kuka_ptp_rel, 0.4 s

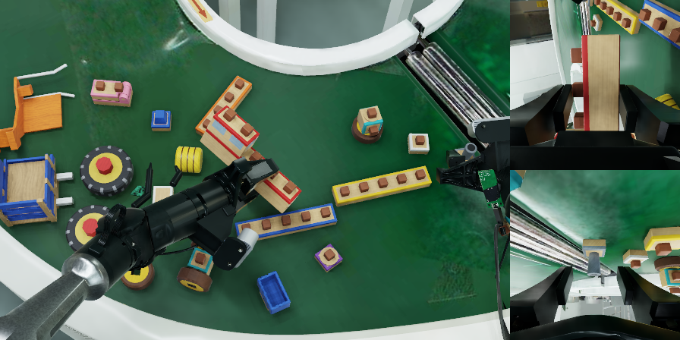R joints 4 123 -87 31 20 -38, 562 -223 48, 68 20 -71, -29 96 0, 56. L joints -16 95 -51 66 -27 44, 414 89 141, 68 -62 -39, -21 34 -92, 43. Camera 10 22 1019, 42 9 -90, 20 -98 0

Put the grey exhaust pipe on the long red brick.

R: PTP_REL {A1 0.51, A2 3.07, A3 -0.39, A4 2.13, A5 -2.33, A6 -2.24}
R: GRIP(56.0)
L: PTP_REL {A1 -0.02, A2 0.00, A3 -0.11, A4 0.01, A5 -0.11, A6 0.12}
L: GRIP(0.0)
